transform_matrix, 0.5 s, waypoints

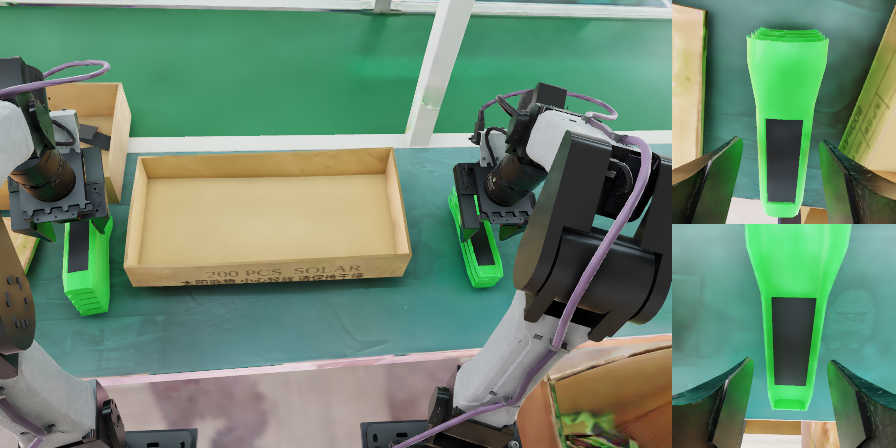R 308 -315 63, 26 1 -97, 5 -100 0, 60. L 299 286 86, 31 7 -95, 20 -98 -1, 61. Camera -124 3 718, 56 -11 -82, -6 -99 9
right matrix: 0.965 0.048 0.257 0.308 0.046 -0.999 0.014 -0.315 0.257 -0.002 -0.966 0.063; gripper: 0.060
left matrix: 0.932 0.196 0.306 0.299 0.184 -0.981 0.069 0.286 0.313 -0.008 -0.950 0.086; gripper: 0.061

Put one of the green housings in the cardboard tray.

right matrix: 0.967 0.039 0.250 0.308 0.038 -0.999 0.010 -0.315 0.250 0.000 -0.968 0.056
left matrix: 0.934 0.187 0.305 0.298 0.179 -0.982 0.057 0.284 0.310 0.001 -0.951 0.080; gripper: 0.060
